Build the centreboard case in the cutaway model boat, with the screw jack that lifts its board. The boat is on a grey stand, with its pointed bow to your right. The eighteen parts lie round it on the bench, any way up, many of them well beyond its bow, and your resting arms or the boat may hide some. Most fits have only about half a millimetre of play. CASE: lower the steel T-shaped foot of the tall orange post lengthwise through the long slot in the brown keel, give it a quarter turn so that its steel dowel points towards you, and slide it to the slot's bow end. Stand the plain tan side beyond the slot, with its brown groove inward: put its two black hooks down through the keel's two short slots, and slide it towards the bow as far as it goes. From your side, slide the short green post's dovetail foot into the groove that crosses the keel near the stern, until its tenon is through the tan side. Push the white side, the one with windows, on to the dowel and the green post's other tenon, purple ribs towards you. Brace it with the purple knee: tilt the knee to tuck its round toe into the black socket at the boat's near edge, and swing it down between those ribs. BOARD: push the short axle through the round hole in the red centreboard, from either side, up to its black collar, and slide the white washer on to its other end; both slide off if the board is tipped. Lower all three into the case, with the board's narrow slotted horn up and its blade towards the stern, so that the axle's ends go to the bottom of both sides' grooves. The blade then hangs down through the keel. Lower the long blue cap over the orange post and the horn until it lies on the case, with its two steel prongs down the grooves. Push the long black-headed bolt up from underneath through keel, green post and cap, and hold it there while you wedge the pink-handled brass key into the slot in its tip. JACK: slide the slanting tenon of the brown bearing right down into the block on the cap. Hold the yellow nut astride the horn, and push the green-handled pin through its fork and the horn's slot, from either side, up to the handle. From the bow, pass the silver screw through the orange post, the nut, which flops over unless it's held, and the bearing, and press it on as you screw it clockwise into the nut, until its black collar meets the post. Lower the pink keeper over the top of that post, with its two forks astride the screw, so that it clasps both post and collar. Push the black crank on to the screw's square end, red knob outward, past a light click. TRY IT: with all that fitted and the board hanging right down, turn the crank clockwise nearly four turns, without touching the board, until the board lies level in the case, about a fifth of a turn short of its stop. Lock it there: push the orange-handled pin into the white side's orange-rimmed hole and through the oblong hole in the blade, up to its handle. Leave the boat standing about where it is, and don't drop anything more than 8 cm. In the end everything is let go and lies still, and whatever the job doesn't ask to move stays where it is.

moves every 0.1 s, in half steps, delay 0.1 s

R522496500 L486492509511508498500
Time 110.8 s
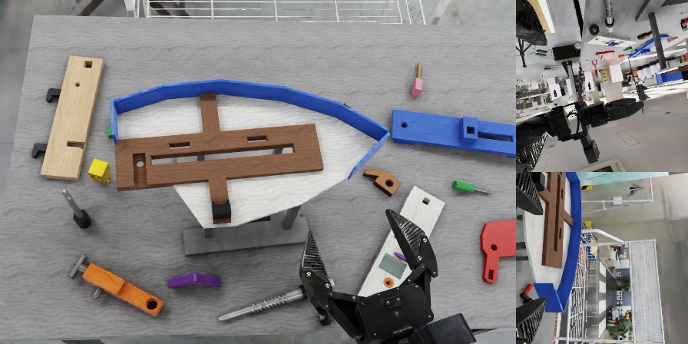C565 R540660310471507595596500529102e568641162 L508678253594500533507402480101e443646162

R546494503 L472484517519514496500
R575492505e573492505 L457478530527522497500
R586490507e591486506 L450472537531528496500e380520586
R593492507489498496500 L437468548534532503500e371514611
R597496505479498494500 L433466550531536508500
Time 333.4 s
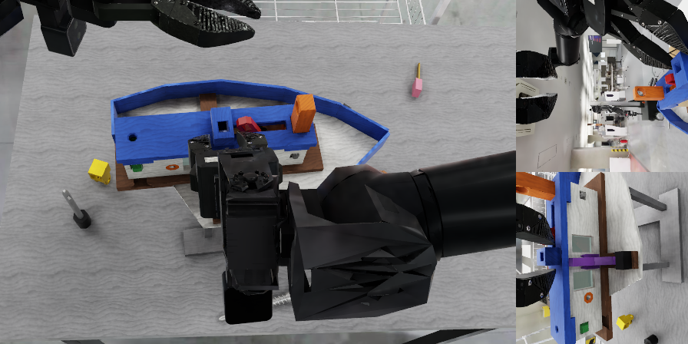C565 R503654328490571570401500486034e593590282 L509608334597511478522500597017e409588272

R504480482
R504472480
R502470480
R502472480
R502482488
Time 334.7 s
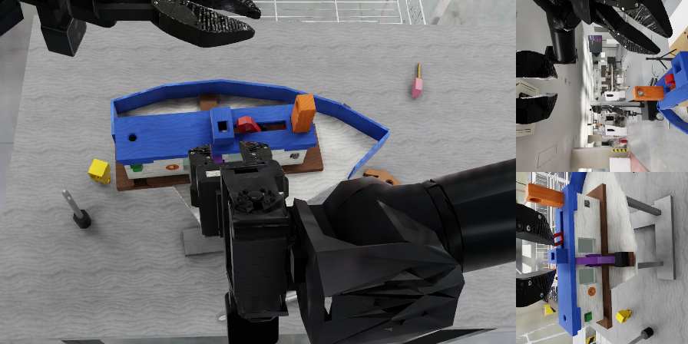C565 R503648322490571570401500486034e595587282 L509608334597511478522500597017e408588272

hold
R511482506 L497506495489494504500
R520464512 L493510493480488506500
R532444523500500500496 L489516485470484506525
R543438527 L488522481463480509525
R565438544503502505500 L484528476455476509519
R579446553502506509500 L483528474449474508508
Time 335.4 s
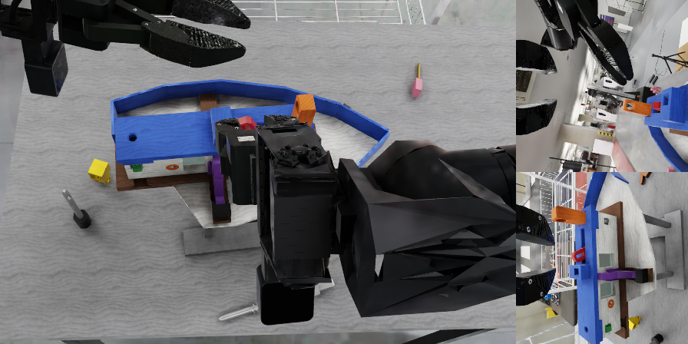C565 R512637327490571569401499487031e603582276 L507612332599513489507526596037e401586266

R578464549501522527500 L480534469446474503500
R565476542503534544500 L478534469447476499500
R555496530503536547500 L476540469446476495500
R550500526501536547500 L476544469445476489500
R550504526500536549500 L472548468447478481500
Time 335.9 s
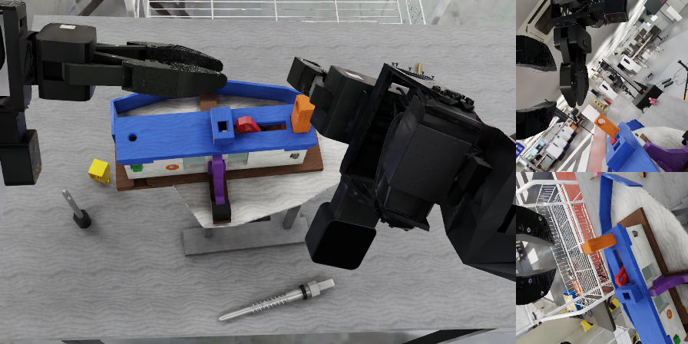C565 R530630338486566574406468510030e620585262 L502619326599511507487568572042e390587257

R553506529502536549500e530542455 L470552467448478477500
R556514528501536547500 L470554469451476472500
R553518529501536547500 L470554469456476466500e473556443
R553522529501536547500 L470556469460476465500e476554446
R555526530500536549500 L469550473462474464500
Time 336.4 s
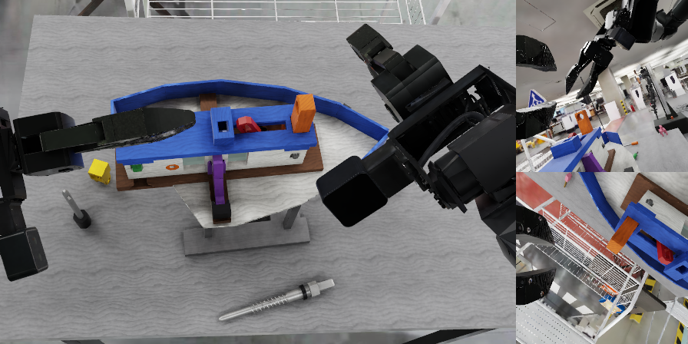C565 R543631347484557581438431536030e626593252 L495630320596493527498594535042e383597245

R555530530500536549500 L473548474464474466500
R557532530501536547500 L473554472466474468500
R555538530501536547500 L473552474468474467500
R557542532501538547500 L473554474468474469500
R555548532501538547500 L472554476467474471500
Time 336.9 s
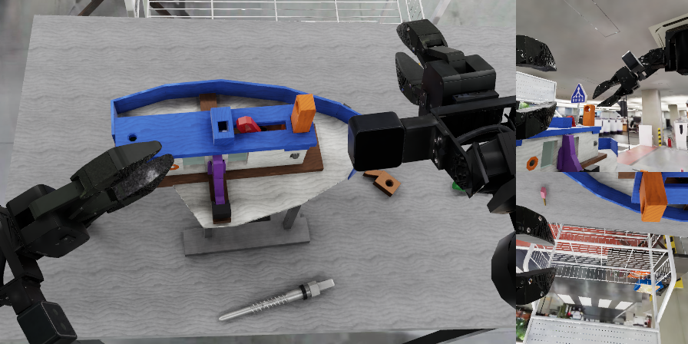C565 R558638356488549587489413548030e627600248 L487641315581476553523597510042e380607235

R553550531500538549500 L470552476468474469500
R553554529500538549500e488570479 L470556476465474470500
R553558529502538549500e482580476 L472560476465474470500
R552572527500538549500 L470560478464474468500
R552576527500538549500 L470566476462474468500e508538471
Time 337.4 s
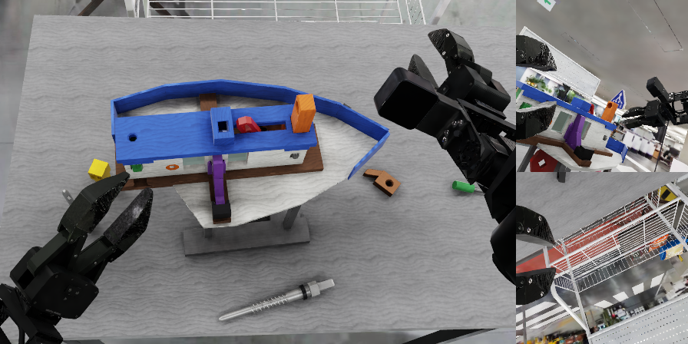C565 R571651364498543590543419540030e624615244 L478654311557475578549587491042e381615229

R548580526500538551500 L466570477462474468500e510538469
R549586522500538551500 L464570478462476466500
R547592522500538549500 L459576481463476462500
R545598519500538549500 L455584481461474461500
R540606516500540549500e427580477 L453592482463474460500
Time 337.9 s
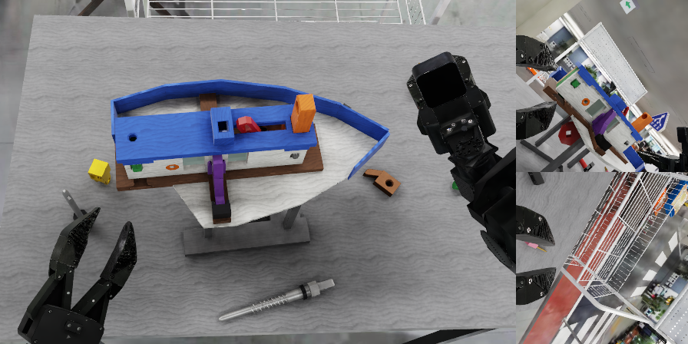C565 R582671371508543590584449517030e613635238 L468671306531491595577560480042e384623224

R538612514500540549500e418574481 L452592484466474458500
R531618510500538549500 L450596486466474458500
R531618508501538547500 L448598485468472457500e528544465
R524606513500530539500 L449600488472472459500e532548462
R521594519498524530500 L449602488472470459500
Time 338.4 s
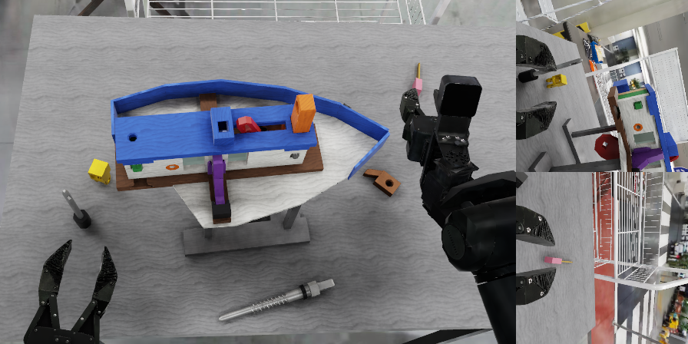C565 R589698375517548586598490486030e595650236 L455695303508513599597519489042e390633219

R518562532499514516500 L461584510479476471500
R513540537501506506500 L476568530487484483500
R509518524 L486542540495492493500
R499510506 L492528537
R496504499 L498512522
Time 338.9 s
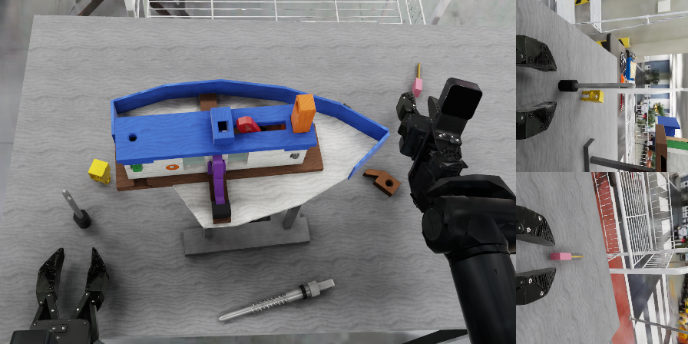C565 R593710381520550584597500477030e586652243 L448713308497526597600500503042e398642218

R496500501 L498502508
R496500499
R496500499
R496502499
R496502499
R496502499
R496502499
R496502499
R496502499
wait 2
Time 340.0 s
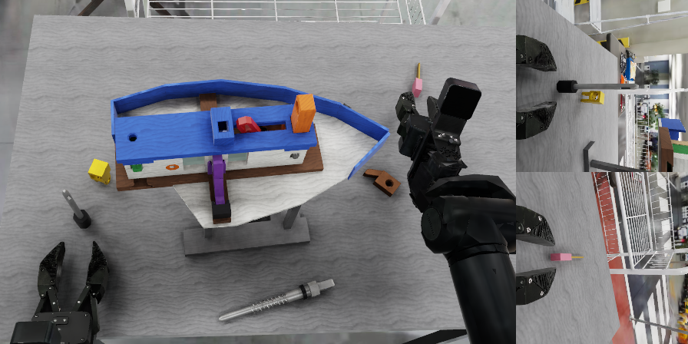C565 R592710381519550585597500477030e586651244 L448714310497526597600500503042e399642219

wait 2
R503508513 L501504516
R507516528498502500500 L499508533498502500500
R508520538 L497508544
R510520541 L496508548
R510518531 L499506536
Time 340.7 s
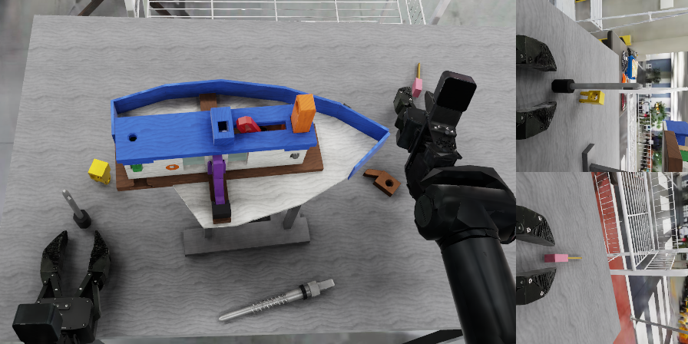C565 R593713387520550584597500477030e583649250 L448716316498527596600500502042e400643221

R508514522 L496504528
R503506513 L497504516
R503502505 L498500508
R502500500502502500470 L500500502500500500460
R500498502502502500470 L500500502500500500460
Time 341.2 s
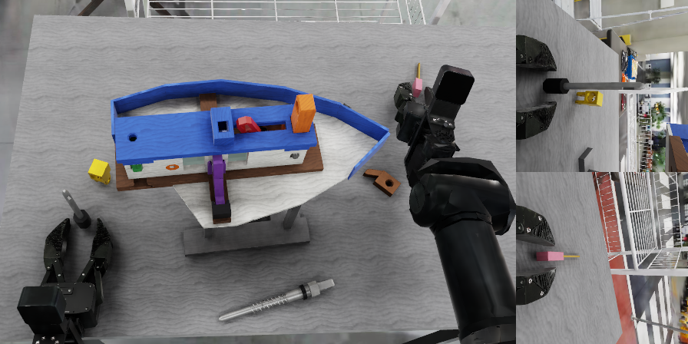C565 R595716390521550584597500476026e579646257 L448717321498526596600500502038e402644223

R500500500500500500479 L500500502500500500467
R502500500500500500489 L500498502500500500480
R502500500500500500489 L500498502500500500480
R502500500500500500489 L500498502500500500480
R502490500 L500490500
R502478500 L500482500
R504464501 L498480502
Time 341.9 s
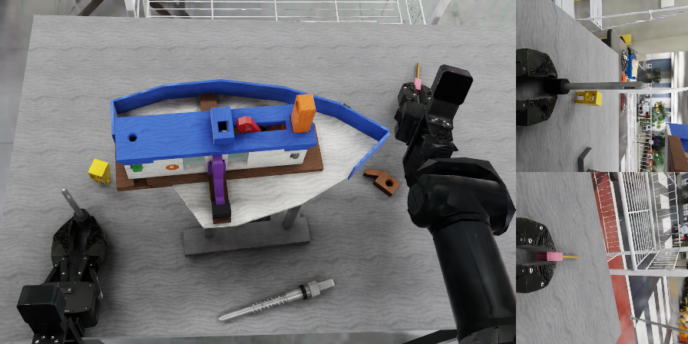C565 R594715390521550584597500476012e580646256 L448716321498527596600500502021e402644223

R504462503 L500482500
R502466502 L500486498
R502478500 L500492498
R504482501e517496495
R504482501e517496497
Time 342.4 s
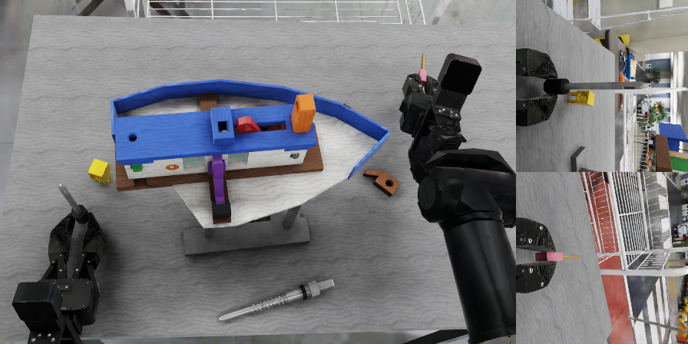C565 R594708390521550584597500476012e583647253 L448712321498526596600499502021e399642223

R502480502
R498482502
R502484498
R504482501
R504486501
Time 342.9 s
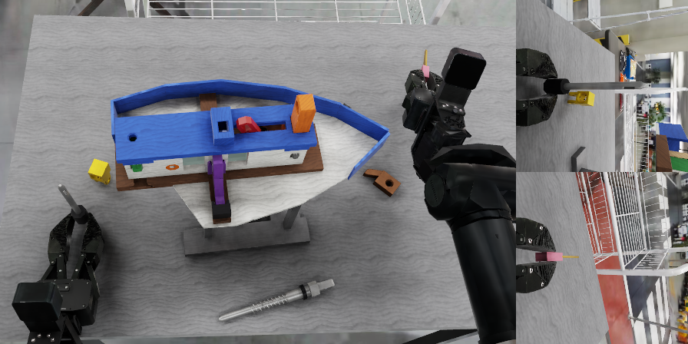C565 R594704390521550584597500476012e585647253 L448712321498527596600500502021e399642223

R504494501
hold
hold
R502498500
R504498501
hold
hold
R502496500
R502496500
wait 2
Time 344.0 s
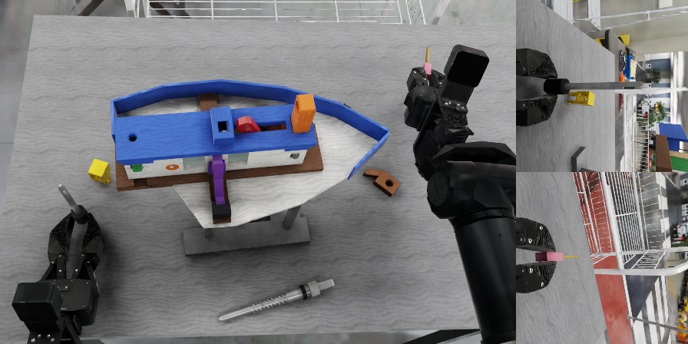C565 R594703391521550584597500476012e586647252 L448712321498527596600500502021e399641223

hold
R497478504502494492490 L515500505500504500490
R493458507504486482490 L529500508500510500490
R483432513508476471490 L550498514500518500490
R475422513509470465490 L560500516500520500490
R465410509508466459490 L565498519500522500490
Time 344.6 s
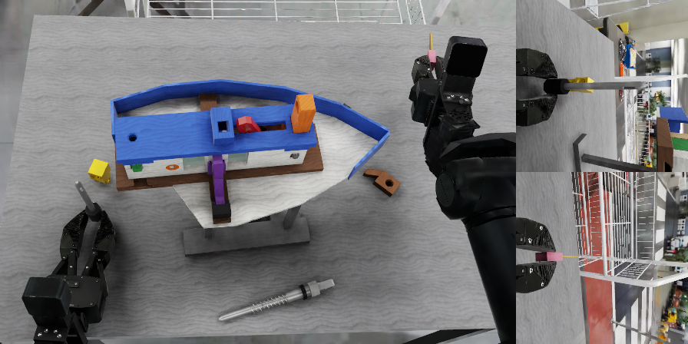C565 R593693392518544588598486487012e592645251 L455712323506527596600500493021e400641225

R458402506509462455490 L567500520500524502490
R451402502512458453490 L563498521500522502490
R447406497510458451490 L561498521500520500490e512506511
R441416490508460451490 L548500516500516500490e511508504
R437418487510460453490 L534500513500510500490
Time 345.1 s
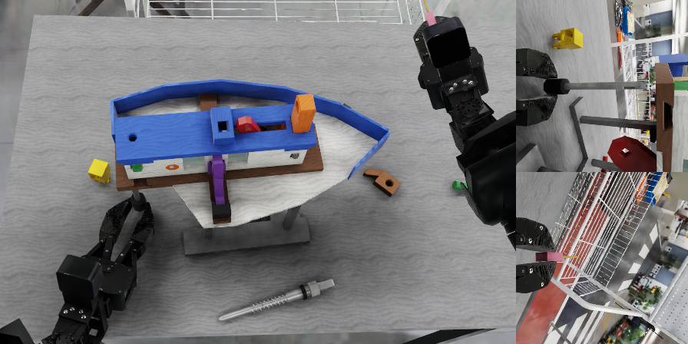C565 R584670393502532595583446517012e606636249 L471712327525527593596501473021e402642229

R435426481508462453490e539458498 L517500508
R433430476508462451490e537458499 L507496506
R424432470510462451490
R426438464510464449490
R419446459508464449490
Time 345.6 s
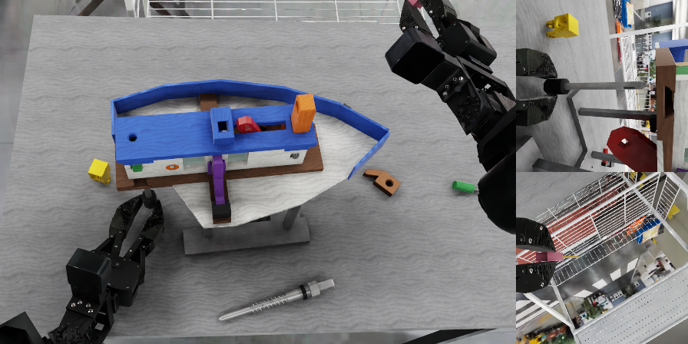C565 R568651387483528594541415533012e617624249 L475712328528527592595501470021e403642230

R419448457508466449490
R418452451510468449490
R415458446513468447490
R412466441513470447490
R410470439515472448490
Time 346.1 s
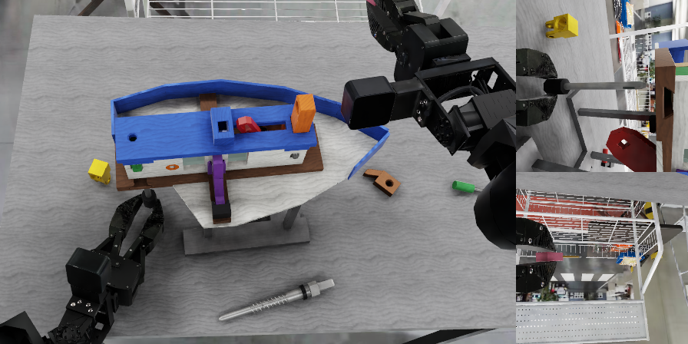C565 R548639375471532590487405529012e621614250 L475712328528527592595501470021e403642230

R408474432517472446490
R408480430519474447490
R405486426523476449490e484512517
R403492423525476450490e478520520
R406502420526480452490
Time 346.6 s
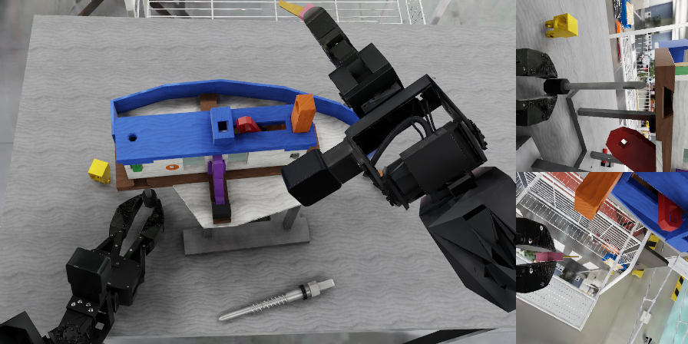C565 R526633358467531589439421505012e619613255 L475712328528527592595501470021e403642230

R410504418528482455490
R411510415531482457490
R415512415535484460490
R418524414538486463490
R422530413540488465490
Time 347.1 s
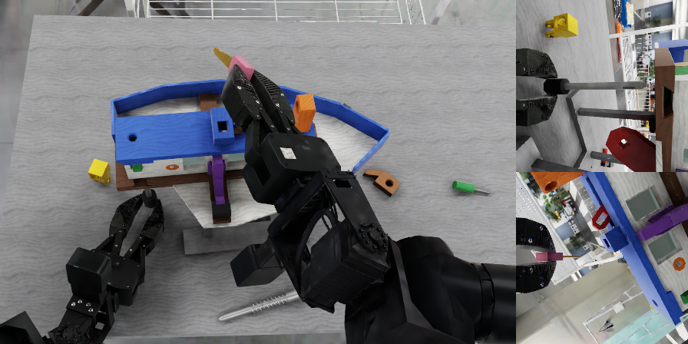C565 R504633337464517592414455475012e611620260 L475712328528527592595501470021e403642230

R432542413543490470490e456566487
R436544412546490475490e456570477
R451554419543494480490
R458550428542494486490
R471556451532496492490
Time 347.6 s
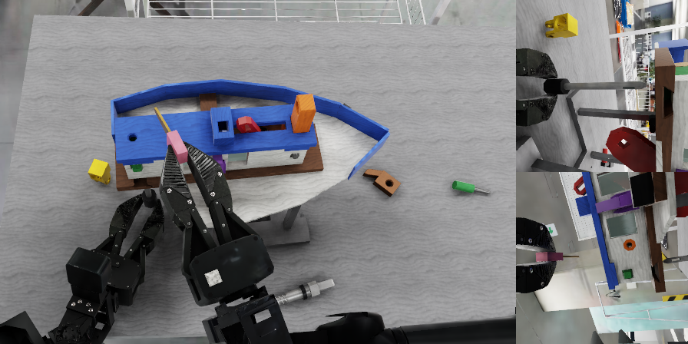C565 R488641315458486590411489457012e600635257 L475712328528527592595501470021e403642230

R476558467526496495490
R484552491513498497490
R489548504
R495524505
R498508502
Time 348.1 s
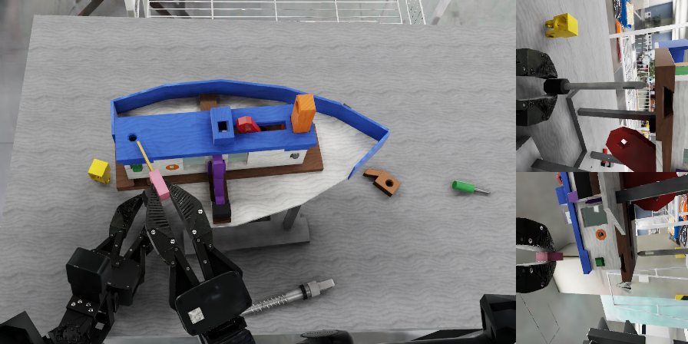C565 R484652311456474586411499454012e592642254 L475712328528527592595501470021e403642230

R496500497
hold
L500498498
L500496498500502498490
L498492498
L496488499
L498486500
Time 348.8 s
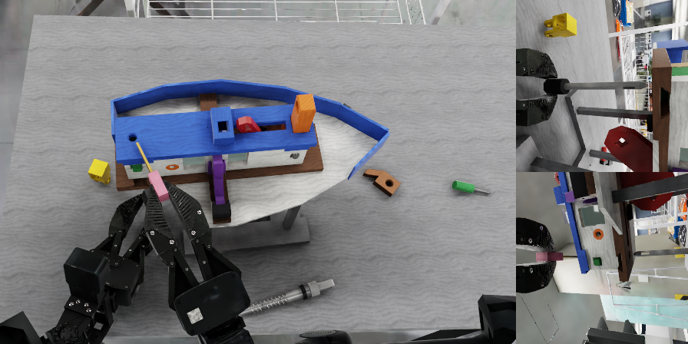C565 R484652311456474586411499454012e592643254 L475711328529527592595500469021e403642230

L500486500
L498488500
L498488500
L498488500
L498488500
